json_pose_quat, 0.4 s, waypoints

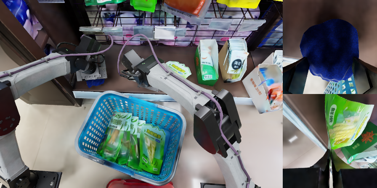R 415 -114 85, 47 -21 -86, 82 -25 51, 2. L 451 199 56, 49 10 -87, 17 -99 -1, 77. Camera 37 -68 710, 46 6 -89, 7 -100 -3
{"right": {"position": [0.415, -0.114, 0.085], "rotation": [0.233, 0.779, 0.566, 0.133], "gripper": 0.002}, "left": {"position": [0.451, 0.199, 0.056], "rotation": [0.028, -0.963, -0.082, -0.255], "gripper": 0.077}}

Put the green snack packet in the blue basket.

{"right": {"position": [0.417, -0.117, 0.124], "rotation": [0.252, 0.780, 0.549, 0.165], "gripper": 0.000}, "left": {"position": [0.454, 0.197, 0.057], "rotation": [0.025, -0.962, -0.083, -0.260], "gripper": 0.036}}
